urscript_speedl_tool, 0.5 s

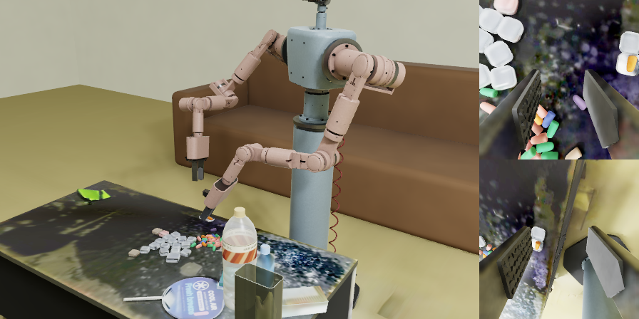R -185 796 1946, -1 97 -26, 37 24 90, 49. L -134 859 1705, -46 87 20, 41 0 91, 36. Camera 943, 0 34 94, 100 0 0

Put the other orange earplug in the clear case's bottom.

speedl(in_tool([0.000, 0.000, 0.000, 0.00, 0.00, 0.00]), a=5) # right
rq_move(100) # right
speedl(in_tool([-0.021, -0.042, -0.002, 0.02, -0.01, -0.05]), a=5) # left
rq_move(143) # left
